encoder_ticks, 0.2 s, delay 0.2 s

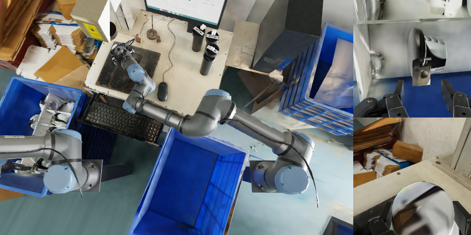R joints -28 -174 -24 -12 65 8, 707 346 61, 74 50 -45, 59 -80 8, 76. L joints 8 -132 -122 -25 98 107, 31 929 -166, -12 -18 -98, -17 -96 20, 50. Camera 70 2 979, 24 0 -97, 1 -100 0
1734,70,1773,1914,2790,2133,76,2136,546,658,1760,3158,3266,50

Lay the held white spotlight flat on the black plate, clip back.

1734,64,1778,1916,2790,2133,36,2136,546,658,1760,3158,3266,50
